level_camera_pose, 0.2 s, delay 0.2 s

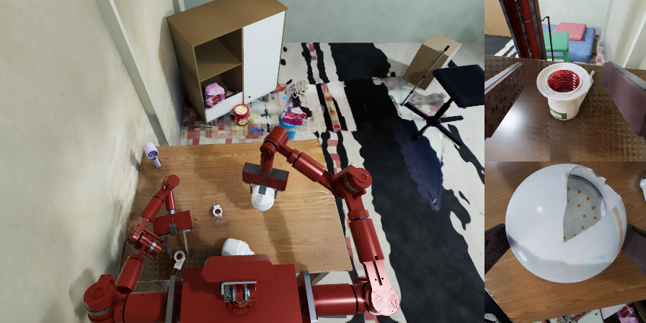R 74 1027 512, 1 100 0, -97 1 26, 91. L -287 1211 320, 22 35 -91, -97 0 -23, 64. Camera 1263, -1 84 54, 100 1 0
R518757378501600500403501526091 L428803330522535409403500477064

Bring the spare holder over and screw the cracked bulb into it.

R518757378500600500403500525070 L429806327522535409403500477060
